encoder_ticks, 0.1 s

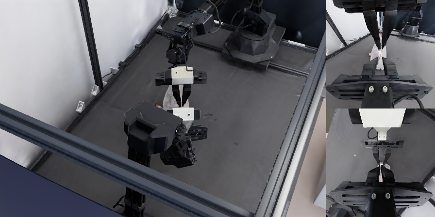R joints -13 24 -14 15 66 -46, 71 51 161, -17 28 -94, 88 48 -2, 0. L joints -7 13 56 -40 -57 14, 72 56 106, 46 -85 -26, -88 -48 0, 11. Camera -233 744 982, 31 -59 -74, -89 -46 -1
1903,2325,1891,2214,2804,1525,0,1972,2192,2682,1592,1398,2212,11

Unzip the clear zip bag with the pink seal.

1910,2339,1883,2214,2793,1528,0,1972,2192,2682,1592,1398,2212,0
